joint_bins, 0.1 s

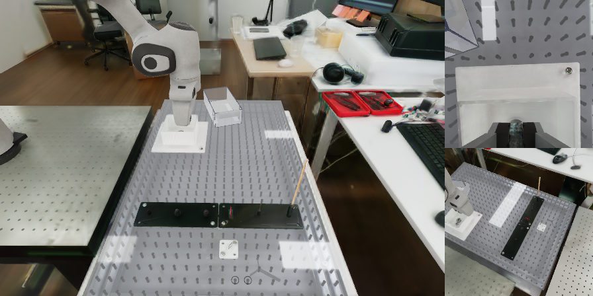R joints 23 38 2 -111 -1 147 59, 547 261 66, -4 0 -100, 20 -98 0, 10. Camera 829 -373 504, -19 75 -63, 97 25 0

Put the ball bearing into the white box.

128 130 128 129 128 129 128 11
